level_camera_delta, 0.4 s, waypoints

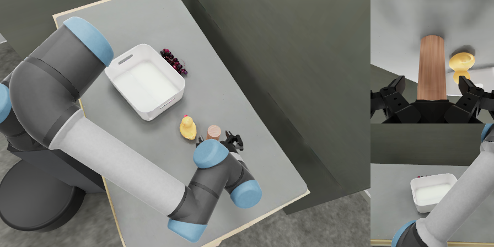R 103 780 346, -17 58 80, -98 1 -22, 85. Camera 858, 0 89 45, 100 0 0

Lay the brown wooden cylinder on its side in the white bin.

R498518508500500501500
